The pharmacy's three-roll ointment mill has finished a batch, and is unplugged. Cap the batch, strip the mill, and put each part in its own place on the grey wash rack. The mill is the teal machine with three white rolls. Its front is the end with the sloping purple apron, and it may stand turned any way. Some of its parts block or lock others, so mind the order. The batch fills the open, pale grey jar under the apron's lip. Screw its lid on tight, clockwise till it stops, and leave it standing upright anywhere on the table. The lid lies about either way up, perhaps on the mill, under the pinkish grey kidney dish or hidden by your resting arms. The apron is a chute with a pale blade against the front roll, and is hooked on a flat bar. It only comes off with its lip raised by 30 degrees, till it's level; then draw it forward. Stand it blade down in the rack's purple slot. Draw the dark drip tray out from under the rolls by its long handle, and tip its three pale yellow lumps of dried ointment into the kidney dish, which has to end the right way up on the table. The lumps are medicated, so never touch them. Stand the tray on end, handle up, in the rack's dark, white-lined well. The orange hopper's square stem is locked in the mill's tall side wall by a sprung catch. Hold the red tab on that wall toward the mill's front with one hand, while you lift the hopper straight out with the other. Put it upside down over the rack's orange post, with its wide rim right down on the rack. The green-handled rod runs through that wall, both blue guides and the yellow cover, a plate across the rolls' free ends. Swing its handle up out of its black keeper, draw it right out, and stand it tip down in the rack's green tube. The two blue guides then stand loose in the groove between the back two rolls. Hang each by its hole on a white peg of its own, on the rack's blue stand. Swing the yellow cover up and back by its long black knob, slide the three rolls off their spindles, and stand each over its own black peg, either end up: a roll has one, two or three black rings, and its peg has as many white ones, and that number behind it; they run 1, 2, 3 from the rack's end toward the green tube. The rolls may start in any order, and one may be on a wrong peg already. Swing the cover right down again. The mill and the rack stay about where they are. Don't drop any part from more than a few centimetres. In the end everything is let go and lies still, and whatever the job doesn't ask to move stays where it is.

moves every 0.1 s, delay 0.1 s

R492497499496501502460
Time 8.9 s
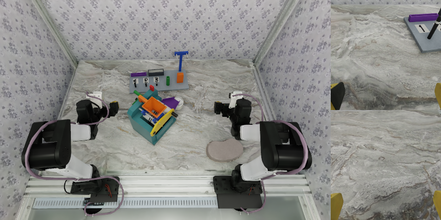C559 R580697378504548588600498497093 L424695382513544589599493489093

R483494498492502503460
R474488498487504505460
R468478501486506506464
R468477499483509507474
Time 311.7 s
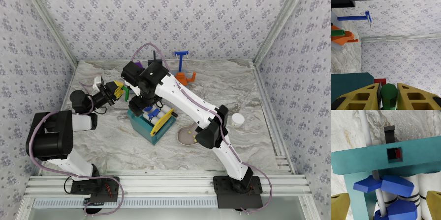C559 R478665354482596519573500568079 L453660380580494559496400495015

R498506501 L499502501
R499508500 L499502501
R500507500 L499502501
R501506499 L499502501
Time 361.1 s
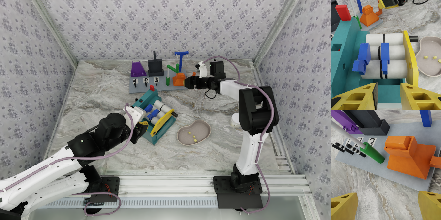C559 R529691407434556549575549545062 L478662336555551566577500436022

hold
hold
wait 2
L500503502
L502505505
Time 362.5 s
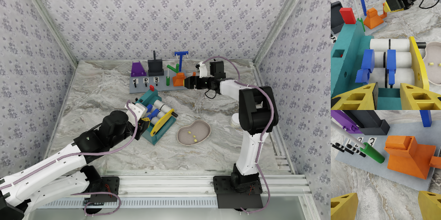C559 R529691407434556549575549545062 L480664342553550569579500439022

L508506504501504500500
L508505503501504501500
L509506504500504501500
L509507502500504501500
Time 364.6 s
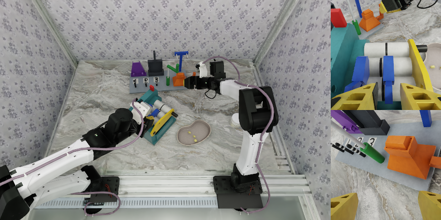C559 R529691407434556549575549545061 L483667345556549567577500436022

L499501500499499500478
L499501500499499500493
L499501500499499500495
L499501500499499500495
L499501500499499500495
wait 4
R498490486503501504514 L500487499
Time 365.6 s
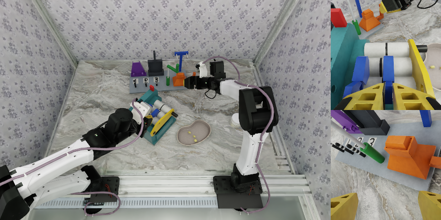C559 R529691407434556549575549545061 L483667345556549567577500436006

R496480473505503507514 L500473499
R496469457509505511507 L500460499
R496456453514506515500 L501450499
R494455457516506516500 L499462498499500499495
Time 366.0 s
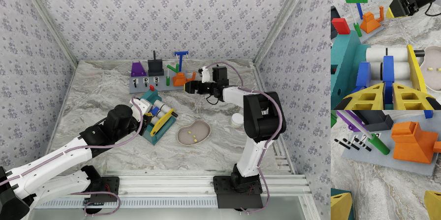C559 R531687394433550554574553543074 L484658345556549567577500436006

R493460461516506516500 L498477497497500500495
R493466467514505515500 L497491497495499500495
R494471466513506515500 L498493498492498498495
R495472465512506515500 L500490500490497495495
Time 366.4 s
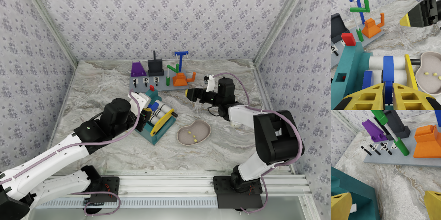C559 R530678381430534563568557546074 L483655345554552566578497438006

R495473464512506515500 L501487500490497493495
R495471464512507515500 L503485500488496491495
R495471464512507516500 L504485499487496490495
R495472464511507515500 L504485499486495489495
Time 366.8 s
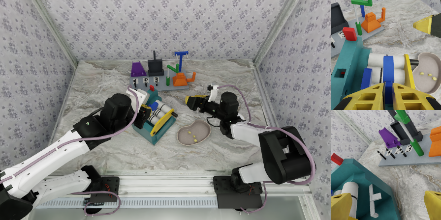C559 R527672368429519567562561549074 L484653346554556563581485443006

R495472465510508516500 L504485498485495489495
R495472465510509516500 L504485498485495489495
R496473466509509516500 L505484498485495490495
R497472468508509517500 L504484498484495490495
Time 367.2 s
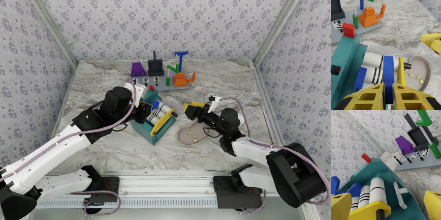C559 R523665355429504570555564553074 L484651347555559559582470452007

R497470470508510517500 L504484499484495489495
R497472472508511516500 L503485498484495490495
R496470476508511515500 L503485498483495490494
R496467482509512515500 L504484498482494489494
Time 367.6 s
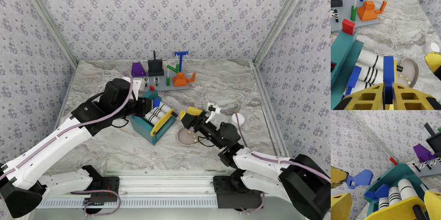C559 R517656344431488571547566558074 L485648348557563553582456464007

R499470488508512513500 L504485498485495490494
R498470496508512512500 L504485498483494490494
R495471502507511509500 L504484498480494489494
R492474511506509507500 L504482501478493488494
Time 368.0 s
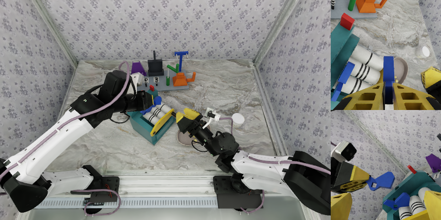C559 R514650340436477573544568559074 L486645350559565548580445476007

R492475515505508505500 L504482500477492487494
R497485513503506503500 L505485498475492487494
R500493507502504501500 L506486497474493487494
R502498503502503500500 L508487496474493488494
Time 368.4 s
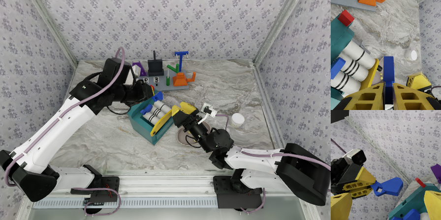C559 R510643343440472575543568560074 L487640353562567541574433498007

R502499503502503500500 L509488495474493488494
R501499503501503500500 L515489492474494487494
R501500503501503500500 L517490490475494487494
R501500502 L515492489481496490494
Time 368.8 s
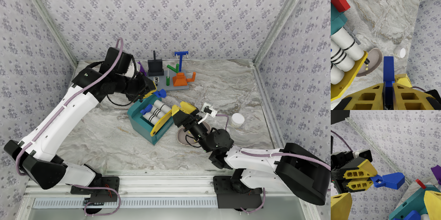C559 R511643343441471576544567560074 L491638355567568530564427523007

L514492489485497492494
R500498500 L513492489488498493494
L514492490490499494494
L515493490491500494494
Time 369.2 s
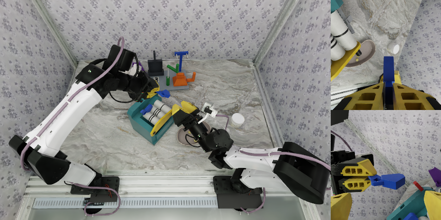C559 R511643344443470577545567559074 L493638355569568526558427537007

L516492490492501494494
L517491490493501494494
L516489491494501494494
L513489492497502495494
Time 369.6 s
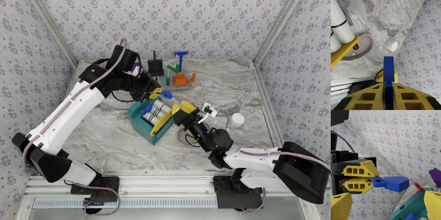C559 R511643344443470577545567559074 L496639354570568522554429545007

L511488493499503496494
L510489494500503497494
L509489494501504497494
L509490494501504497494
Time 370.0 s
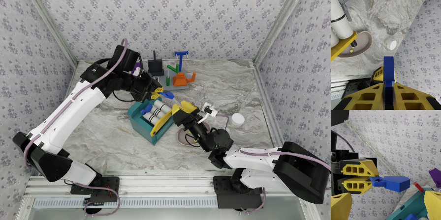C559 R511643344443470577545567559074 L496638353571567522553429547007

L508490494501504497494
L507491495501504498494
L504494497501503498494
L502498498
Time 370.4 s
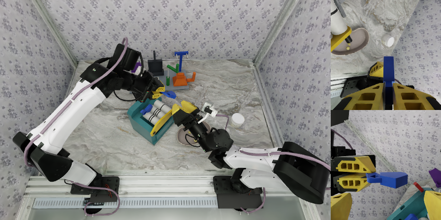C559 R511643344443470577545567559074 L498635352573565520552427544007

L500502498
L499502499
L499502499
L499502499
L499502499
L499502500
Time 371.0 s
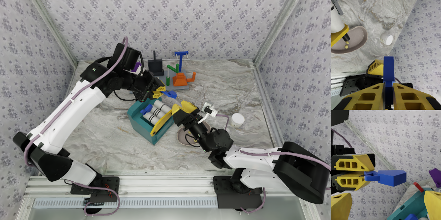C559 R511643344443470577545567559074 L499635352574565520552427544007

L499502500
L499502499
L499502500
R496498505 L499502499
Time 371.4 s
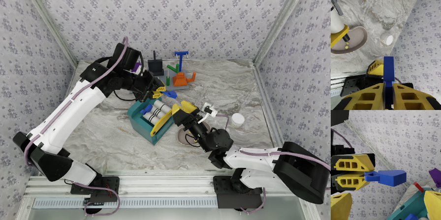C559 R511643344443470577545567559074 L499635352574565520552427543007

R491496510501499500500 L499502500
R488494513
R489495513
R491493509502498502500
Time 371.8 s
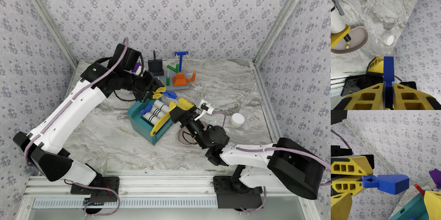C559 R508642347444471577546567559074 L499636352574565519553427544007

R494494505502498502500
R495495503502497502500
R496492503502497503500
R496490504502497503500
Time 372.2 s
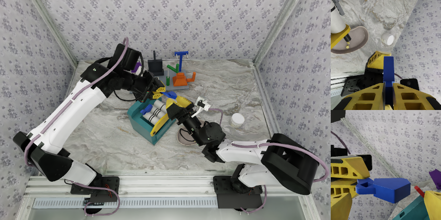C559 R506642350443471577546566559074 L499636352574565519553427544007

R495490504502497503500
R495492504502497503500
R495495503502497502500
R497496501501498502500
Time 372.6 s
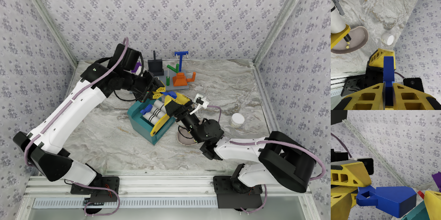C559 R504641352443470577546566559074 L499636352574565519553427544007

R499494498502498503500
R500493498502498503500
R501494498502498503500
R500494498501498502500
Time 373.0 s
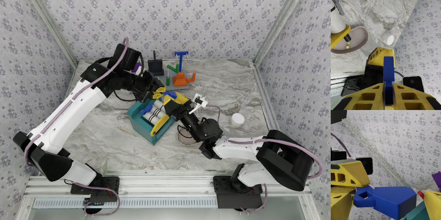C559 R504641352443470577545566560074 L499636352574565519553427544007

R500495498501498502500
R500497499
R501497499
R501498500
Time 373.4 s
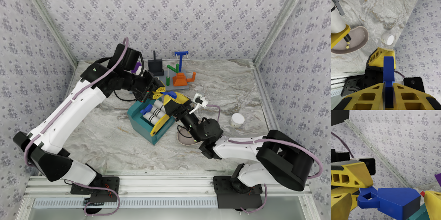C559 R504640352443468576544566561074 L499636352574565519553427544007

hold
hold
R501500500500500500460
R501500500500500500460
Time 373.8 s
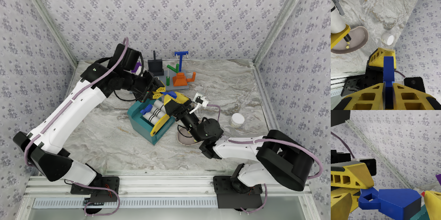C559 R504640352443468575543567561059 L499636352574565519553427544007

R500499499500500500460
R500499499500500500460
R500499499500500500460
hold
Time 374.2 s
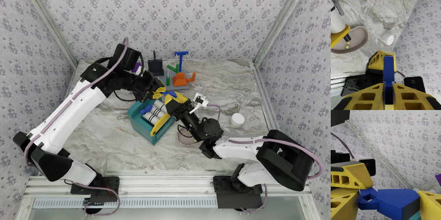C559 R504640352442468575543566561059 L499636352574565519553427544007

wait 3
L500500500500499500540
L500500500500499500540
L500500500500499500531
L500499500500499500505
hold
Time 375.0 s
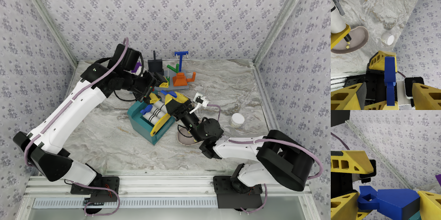C559 R504639352443468575543566561059 L499636352574565519553427544048

hold
hold
hold
L488490498
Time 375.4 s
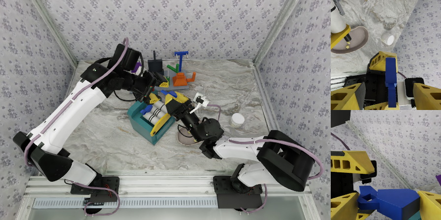C559 R504639352443468575543566561059 L498636352574565519553427544049

L477481496
L476481495500499500500
L472475492
L471473487
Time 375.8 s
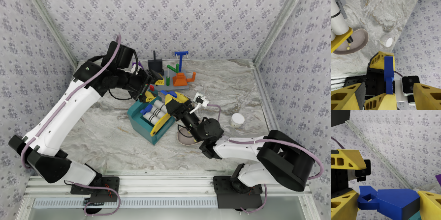C559 R504639352443468575543566561059 L493631352573564523551427545049

L476482487499505503473
L483492488500507505473
R508504513496497502490 L489505487502512508486
R515508525492495504490 L490512489504514511500
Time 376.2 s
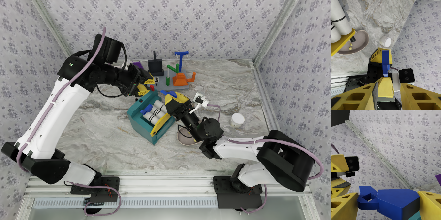C559 R504640352442469575543567561059 L488627351572566523554427541023

R514508523492494504490 L492511492503512509500
R510509524490491503490 L493511495504512510500
R506510525488487503490 L493513496504513511500
R508511531487486502490 L493515497505514512500
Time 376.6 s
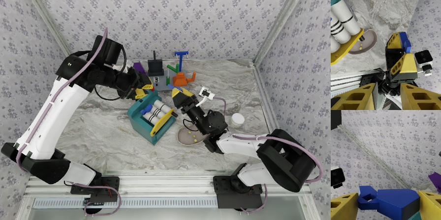C559 R512641362442473577538574555059 L486628348569569520563428529023

R509514535485486501490 L493518498505514514500
R504520535483484499490 L492520498505514514500
R501525536482484498490 L491519498506514514500
R502527537481484497490 L491519498506514514500
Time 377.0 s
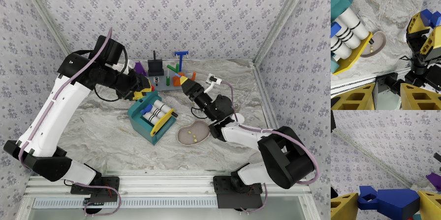C559 R518640373438478575532580551059 L484631348565574518572433518023

R502528537481483497490 L491520497506514515500
R503526537481484497490 L492520497505514515500
R504527537481484497490 L492521496505515515500
R504528537480484497490 L492522496505515516500
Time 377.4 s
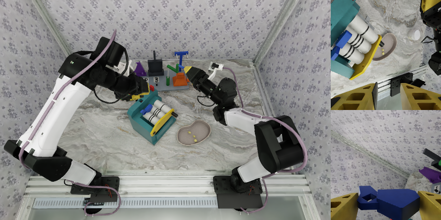C559 R522643388429490570528587541059 L482634347558579519580440501023

R504529535480485497490 L492522496504514516500
R504532535479486497490 L492524496504515516500
R504535535478486497490 L490526496504515517500
R504535532479487498490 L490526496503514516500
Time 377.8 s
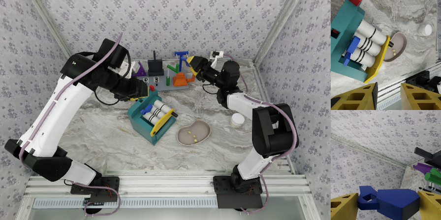C559 R525645401421501562525592531059 L480636347552583521585450485023

R505539533478487498490 L489528494503515517500
R504542533476486499490 L489526494504516518500
R502539527479488499490 L490523494504514516500
R500545525477488499490 L489522493505515516500
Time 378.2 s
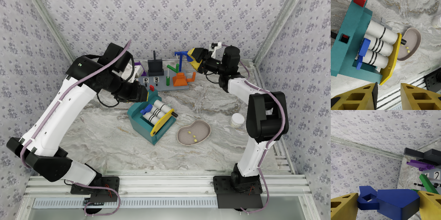C559 R527649411416509554523595521059 L479641347545587521588461473023

R497550524474488500490 L487523493506516518500
R497544519479490500490 L488516494506513514500
R491552512478491500490 L488513495507513513500
R484557506477491500490 L488512496508514514500
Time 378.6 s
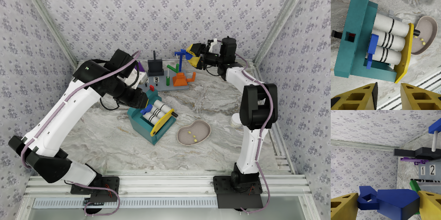C559 R526656420412518544521598504059 L476647345535591521588476459023

R482552506480492501490 L491511497508513513500
R478554501480493501490 L492512499509514513500
R472553495481494501490 L491512500509513512500
R470547494484494501490 L491511501508512511500
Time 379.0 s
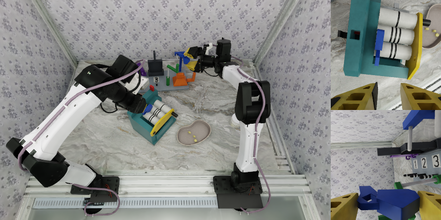C559 R522666423410523537521597490059 L474650344528593524584489447023

R475539500487495501490 L494514503508512511500
R483533507490497501490 L497517505507511510500
R491528509492498501490 L498515505505509508500
R495527507493499500490 L500512507504506505500
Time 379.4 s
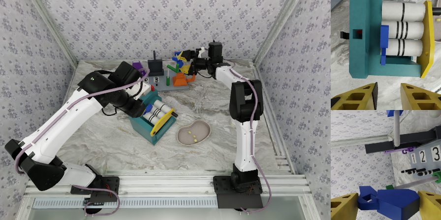C559 R516670423409524533520597485059 L473654344523593527580498440023

R496527505493499500490 L501509508503504503500
R496526504493498500490 L501510507502503503500
R496527504494498500490 L501510506501502503500
R496527503494498500490 L501510505
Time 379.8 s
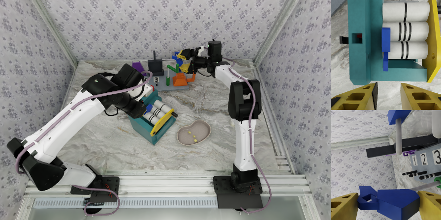C559 R516670425409524534520597485059 L473656345522593529578501437023

R496528504493498500490 L500508504
R496528506493498500490 L500507502
R497528506494498500490 L499506502499501503500
R497528503493498499490 L499507501499501503500
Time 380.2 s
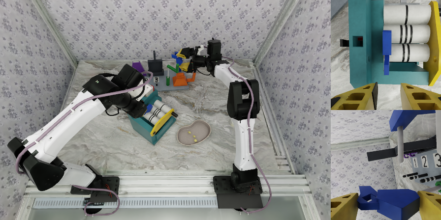C559 R516670428409524534520597485059 L474657346523592531578502437023

R498529500493498499490 L499507501499501503500
R498528499494498500490 L499507501499501503500
R498528499495498500490 L499506500499501503500
R498528499495498500490 L500505500
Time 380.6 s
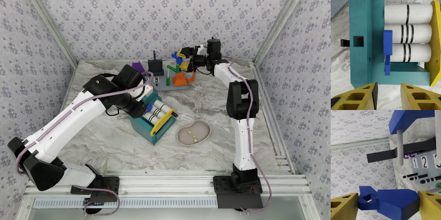C559 R516670428409524533520597484059 L473657347522593531578502437023

R498528499495498500490 L500505500
R498525499495498500490 L500505500
R498516498497499500490 L499504500
R498505498
